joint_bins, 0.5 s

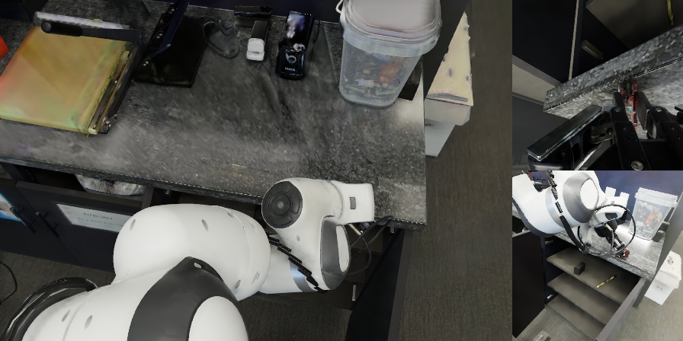R joints 36 56 -42 -111 4 187 50, 727 -91 290, 52 -40 -76, 61 79 0, 18. Camera 228 6 1110, 54 14 -83, 24 -97 0

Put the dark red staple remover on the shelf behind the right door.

122 83 142 87 107 138 103 0
